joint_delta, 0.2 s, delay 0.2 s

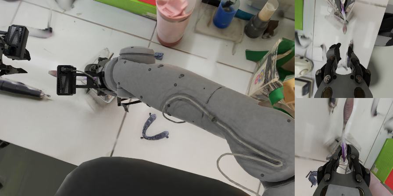R joints 5 -103 -37 -63 -14 -19 21, 372 219 78, 3 52 -85, 94 28 20, 15. L joints -49 -47 107 -93 39 -26 43, 337 377 149, 10 -56 -82, -98 -18 0, 20. Camera 187 16 1004, 18 6 -98, 29 -96 0

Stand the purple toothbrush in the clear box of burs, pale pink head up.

R481512506506476497499485 L500500500500500500500501
